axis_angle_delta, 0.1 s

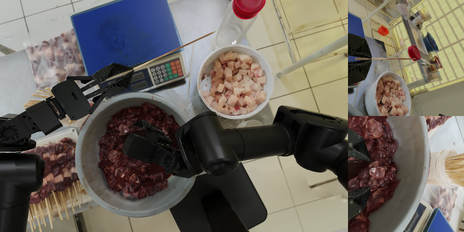R 386 134 95, 55 45 -70, 63 -78 0, 48. L 504 36 287, 13 -93 -35, -91 3 -42, 3. Camera 327 -6 735, 7 -2 -100, -45 -89 -2

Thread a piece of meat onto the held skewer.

right position: -0.4 0.3 -0.4; rotation: -0.21 0.95 -0.23 0.5; gripper: 4.8
left position: 0.0 0.0 0.0; gripper: 0.0
